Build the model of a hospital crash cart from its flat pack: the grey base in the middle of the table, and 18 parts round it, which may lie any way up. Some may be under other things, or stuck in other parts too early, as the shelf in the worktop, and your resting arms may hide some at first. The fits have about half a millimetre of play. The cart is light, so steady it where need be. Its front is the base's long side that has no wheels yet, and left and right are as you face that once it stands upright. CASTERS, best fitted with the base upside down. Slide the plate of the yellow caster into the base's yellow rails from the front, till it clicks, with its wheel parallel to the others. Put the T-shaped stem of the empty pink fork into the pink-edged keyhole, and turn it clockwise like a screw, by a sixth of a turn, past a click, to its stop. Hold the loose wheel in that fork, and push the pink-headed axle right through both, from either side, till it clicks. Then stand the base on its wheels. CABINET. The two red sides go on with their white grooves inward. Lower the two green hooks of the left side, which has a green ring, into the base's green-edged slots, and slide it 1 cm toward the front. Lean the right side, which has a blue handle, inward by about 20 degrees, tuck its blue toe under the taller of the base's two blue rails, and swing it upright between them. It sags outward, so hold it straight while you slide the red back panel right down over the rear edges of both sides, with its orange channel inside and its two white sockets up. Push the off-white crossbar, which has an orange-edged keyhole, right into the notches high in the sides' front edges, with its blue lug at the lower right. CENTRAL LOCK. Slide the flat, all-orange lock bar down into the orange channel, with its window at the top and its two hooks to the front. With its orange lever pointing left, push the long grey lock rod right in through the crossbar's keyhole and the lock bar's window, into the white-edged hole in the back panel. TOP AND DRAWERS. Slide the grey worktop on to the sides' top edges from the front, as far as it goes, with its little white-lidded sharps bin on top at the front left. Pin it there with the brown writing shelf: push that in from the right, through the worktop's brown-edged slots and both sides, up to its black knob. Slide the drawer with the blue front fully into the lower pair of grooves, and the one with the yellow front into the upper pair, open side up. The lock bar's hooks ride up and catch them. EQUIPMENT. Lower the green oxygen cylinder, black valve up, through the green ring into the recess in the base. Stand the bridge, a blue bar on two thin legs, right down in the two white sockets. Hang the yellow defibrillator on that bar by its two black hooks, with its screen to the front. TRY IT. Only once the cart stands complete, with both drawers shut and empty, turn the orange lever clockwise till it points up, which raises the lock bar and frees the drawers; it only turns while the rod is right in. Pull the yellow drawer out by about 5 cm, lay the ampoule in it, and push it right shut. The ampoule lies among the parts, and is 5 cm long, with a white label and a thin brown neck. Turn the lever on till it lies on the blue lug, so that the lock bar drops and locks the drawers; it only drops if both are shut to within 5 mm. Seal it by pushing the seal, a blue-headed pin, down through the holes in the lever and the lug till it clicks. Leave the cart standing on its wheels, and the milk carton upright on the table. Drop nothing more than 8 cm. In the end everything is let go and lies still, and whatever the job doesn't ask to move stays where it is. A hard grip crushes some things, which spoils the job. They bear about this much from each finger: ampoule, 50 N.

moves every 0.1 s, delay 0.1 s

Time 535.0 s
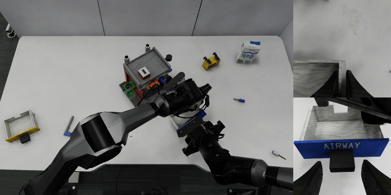C564 R539683311494575566576461551048 L540686336526592530576462553007

R498506506
R498504505
R498503503
R499501501
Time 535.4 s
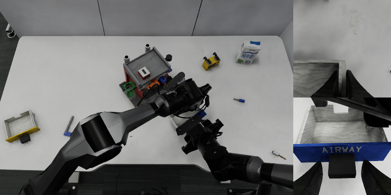C564 R539685313494575566576461552048 L540686336526592530576462553007

hold
hold
hold
hold
R500500500500500500460
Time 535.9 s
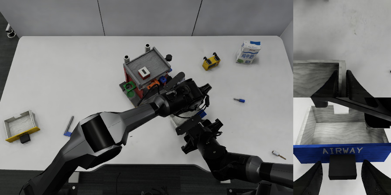C564 R539685313494575566576461552048 L540686336526592530576462553007

R500500500500500500460
R500500500500500500467
R500500500500500500471
R500500500500500500471
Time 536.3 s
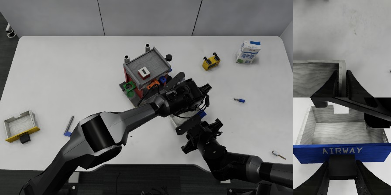C564 R539685313494575566576461552030 L540686336526592530576462553007

R500500500500500500471
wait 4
L500500500500500500520
L500500500500500500520
L500500500500500500515
hold
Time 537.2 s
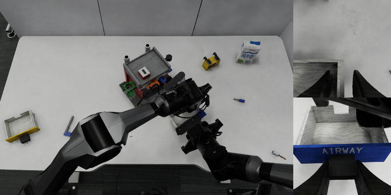C564 R539685313493575566576461552030 L540685336526592530576461553025

L500502500
L500502500
L500502500
L496492496
L493481492
L491471494501500500500
L490467498503500500500
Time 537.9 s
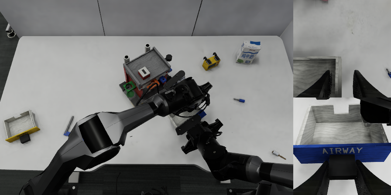C564 R539685313493575566576461552030 L540681335527591531575460552025

L490467509506501498511
L492467518509502497511
L494473519508502497506
R491498497497498504490 L495474526510501496514
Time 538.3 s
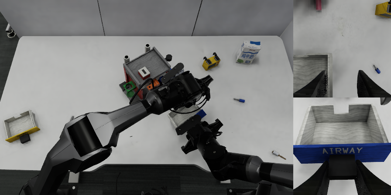C564 R539685313493575566576461552030 L538670337529589536575455549036

R482497494495496508490 L496471531512501494513
R474495491493494511490 L497465536515502493507
R477493493495495510490 L498473528512502495500
R475489494496494511490 L496472528512502495500
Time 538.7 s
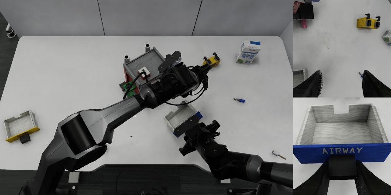C564 R535686311487578561577469556030 L537662346534582545573446543048

R474486494496493513490 L494470529513501495500
R469484493495492515490 L493465533515502495500
R474485494496493512490 L494471526512501496500
R474489493496493512490 L491472527513502497500
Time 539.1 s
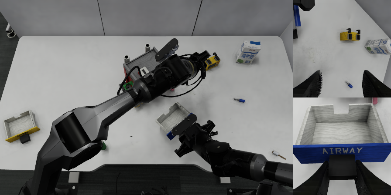C564 R529684308475580555576480562030 L535654354539575554571438534048

R473492491495492512490 L488471528515502498500
R469493489494491514490 L484468533517502498500
R475493492496493511490 L487477525513501499500
R474495493496493512490 L484480525513502501500
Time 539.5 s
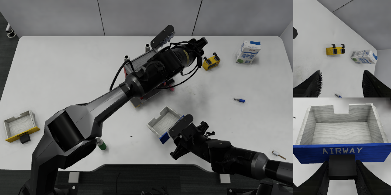C564 R522684305463580548573493568030 L532644362542565564569432523048

R473499493494493513490 L480480526514502503500
R470500491493492514490 L478478527515503503500
R470502496496493517490 L474476528517503504500
R472505502498496519490 L471476529519503506500
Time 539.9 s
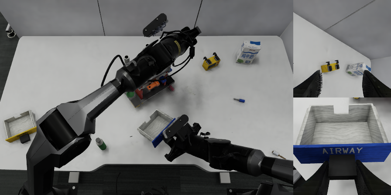C564 R516684304453578542569504572030 L528639369542557570571431514048

R476504505500498518490 L474480525517503506500
R487504519507504516490 L472481523517504507500
R496503532511509515490 L469481522518505509500
R500501531511508511490 L475485517515504507500
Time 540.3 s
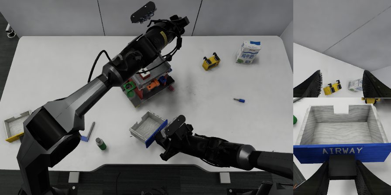C564 R510689305439569539566518573030 L518631378542545579576434497048

R508499534513511508490 L474486515515504509500
R515498536515512505490 L471488514516505510500
R516498531514511502490 L476491511514505509500
R520498533515512500490 L474492509514505510500
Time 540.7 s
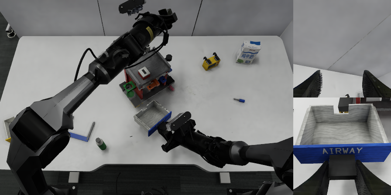C564 R513692315440560553573514566030 L509627383542536584581443484048

R523499534515513498490 L470493508515506512500
R519498528513510498490 L477495504512505510500
R510500530511508498490 L476497502513507512500
R500503533509506498490 L472499500513508514500
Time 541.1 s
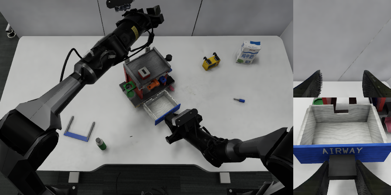C564 R519693323448555566581506559030 L501625385542529586585455473048

R496500527507503499490 L469504496514510516500
R496494519506502501490 L468507494514510518500
R497491510505501502490 L470514489513512518500
R497491507505501502490 L472519485512513518500
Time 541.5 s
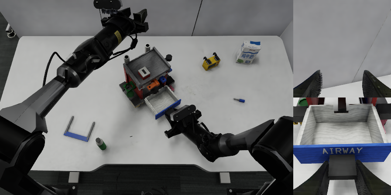C564 R520696329453554570583501556030 L490626384546524585588476459048

R496491507505500502490 L476526480510514517500
R497491506504500502490 L478530477508514516500
R497492505503500501490 L484526480506511513500
R498495503 L487527479503511510500
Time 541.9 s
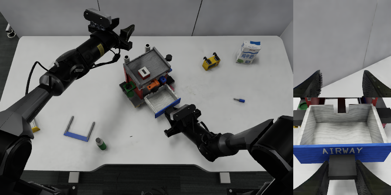C564 R519695330452552571583500556030 L482634378554525580584498445048

R499496502 L488530478501511509500
R499497501 L488534475500511509500
R499498500 L491526482500508507500
R499498500 L493526482499507505500
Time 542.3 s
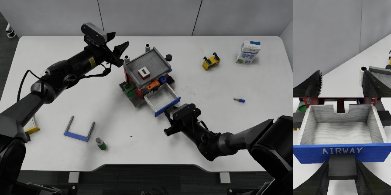C564 R519695331453551572583499555030 L478644372559531574576508436048

L494530480497508504500
L492536476496509504500
L494528481497506503500
L495529480496506502500
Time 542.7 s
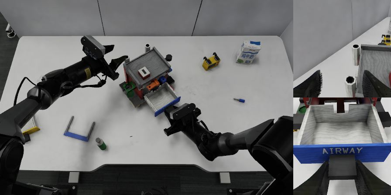C564 R519694331453551572583499555030 L476653365563536568570510430048

L495532478494506502500
L495536476493507502500
L494538473492507501500
L495538471492507501500
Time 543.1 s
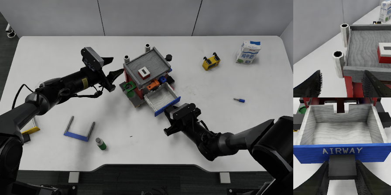C564 R519694331453551572583499555030 L474662358566541562565509424048

L496536472492507500500
L497531476492506500500
L502527484494504499500
L506523490495503499500
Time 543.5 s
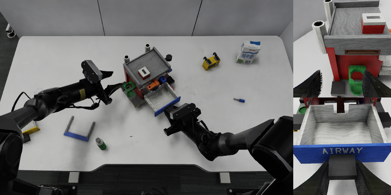C564 R519694331453551572583499555030 L473670351570546555560506420048

L508521494496502499500
L509517495496501498500
L508515495496501498500
L507514496496501497500
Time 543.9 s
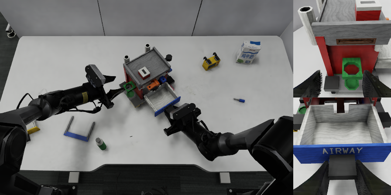C564 R519694331453551572583499555030 L474676349571548552557504418048

L507513496496501497500
L507512496496500497500
L507511496497500498500
L505509497497500498500
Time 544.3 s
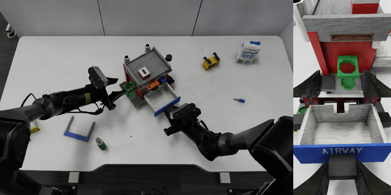C564 R519694331453551572583499555030 L476678349572549550556503417048

L503508497497500498500
L501507497497499498500
L501506497497499498500
L501506497497499498500
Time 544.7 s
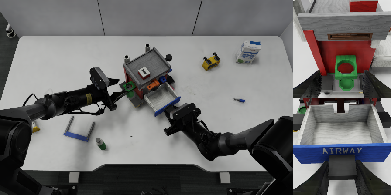C564 R519694331453551572583499555030 L477679349572549549556502417048

L501506497497499498500
L501505498
L501502498
hold
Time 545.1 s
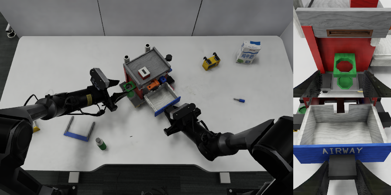C564 R519694331453551572583499555030 L477681348572549549556500417048

hold
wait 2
L506504504
L511507507
L513508509
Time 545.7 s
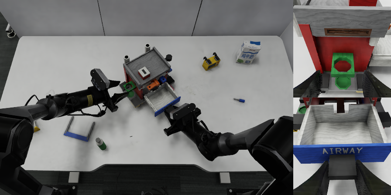C564 R519694331453551572583499555030 L478682348572549548556498417048

L508503510
L506502510
L505503510
L505504509
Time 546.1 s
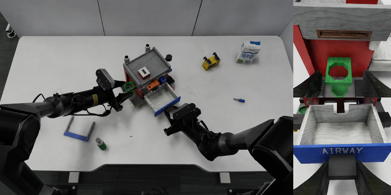C564 R519694331453551572583499555030 L482684349573549548556497417048

L504504509
L504504509
L505504510
L503502509
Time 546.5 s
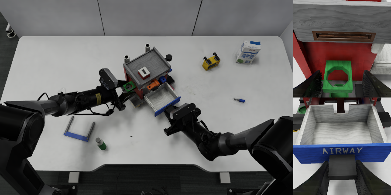C564 R519694331453551572583499555030 L484685350573549548556497417048

L501501507
L499500506
L499500505
L499500505
L499499505
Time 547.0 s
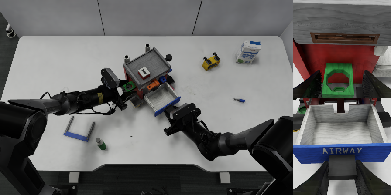C564 R519694331453551572583499555030 L485686351573549548556497417048

L499500504
L499500502501500501460
L499500501500500500460
L500500500500500500466
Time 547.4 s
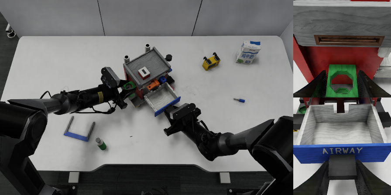C564 R519694331453551572583499555030 L485686352572549549556499417034

L500500500500500500469
L500500500500500500469
L500500500500500500469
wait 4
R499499501
hold
R499499502
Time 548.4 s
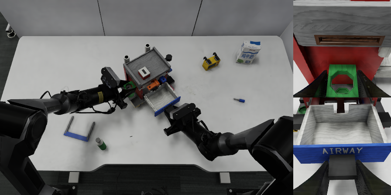C564 R519694331453551572583499555030 L485686352572549549556499417032

R499499502501500500490
R498499502
R498499503
R499499502
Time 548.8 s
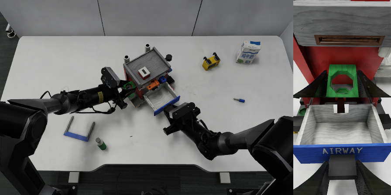C564 R519694332452551572583500555030 L485686352572549549556499417032

hold
R500501501
R500501502
R499501502501499500490
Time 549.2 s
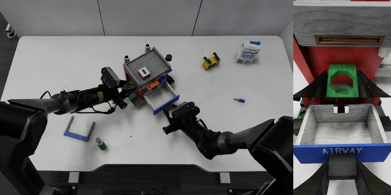C564 R518693332452550572583500555030 L485686352572549549556499417032

R499500502
R499499502
R499499502
R499499503
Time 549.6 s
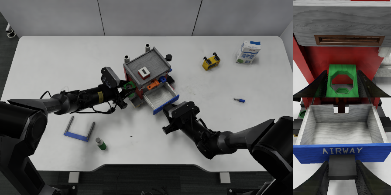C564 R518693332452550572583500556030 L485686352572549549556499417032

R500500503
R499500503
R498500502
R497499503
R497498503
R497499503
R498500504
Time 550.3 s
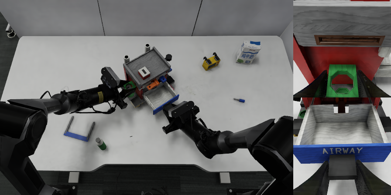C564 R518693333452550572583500556030 L485686352572549549556499417032

R498500505
R497501505
R498500504
R499500502
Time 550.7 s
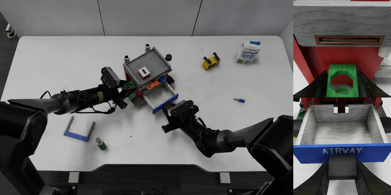C564 R517694334452550572583500556030 L485686352572549549556499417032

hold
hold
hold
hold
hold
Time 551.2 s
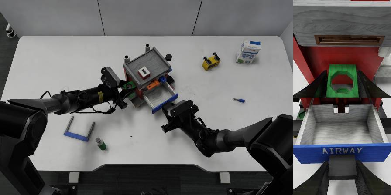C564 R517694334452550572583500556030 L485686352572549549556499417032

hold
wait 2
R498499503
R497499506
R496499508
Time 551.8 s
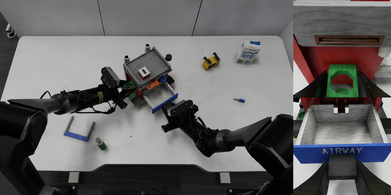C564 R517694334452550572583499556030 L485686352572549549556499417032

R495498508
R495498508
R495499508
R495499509
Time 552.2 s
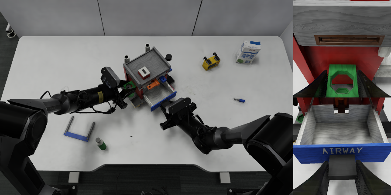C564 R516694336452550572583500556030 L485686352572549549556499417032

R495498509
R494498508
R494499508
R494499508
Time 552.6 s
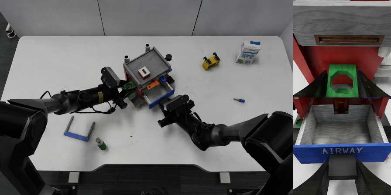C564 R514694339452550572583500556030 L485686352572549549556499417032

R495499508
R495498508
R495498509
R495499509
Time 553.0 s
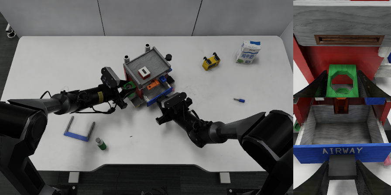C564 R512694341451550572583500556030 L485686352572549549556499417032

R495499508
R495499508
R495499508
R495499508
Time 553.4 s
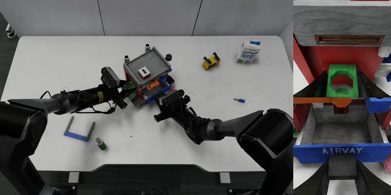C564 R511694344451550572583500556030 L485686352572549549556499417032

R495499508
R495499508
R495499508
R495499508
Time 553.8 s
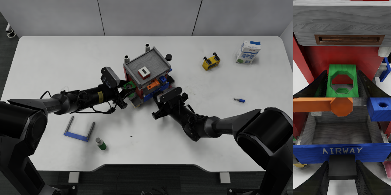C564 R509694346451549572583500556030 L485686352572549549556499417032

R495499508
R496498507
R497497505
R497497504
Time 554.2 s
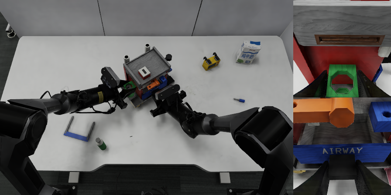C564 R508694348451550572583500556030 L485686352572549549556499417032

R498497504
R499498503
R500499501
hold
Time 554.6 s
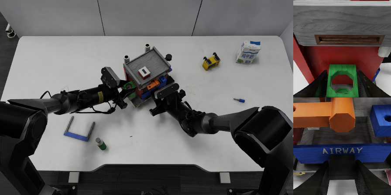C564 R507694349452550572583500556030 L485686352572549549556499417032

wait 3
R500499501500500499514 L500500500500500500519
R500499501500500500511 L500500500500500500519
R500499501500500500509 L500500500500500500517
R501501499
R501503498
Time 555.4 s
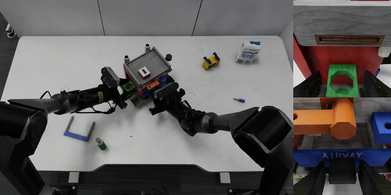C564 R507693350451549572583499556040 L485686352572549549556499417050

R501502498
R501502498
R504499493 L494496497
R508495487 L487492493
R512493481 L481489491500499500500
R514494478498500499500 L479486491500498500500
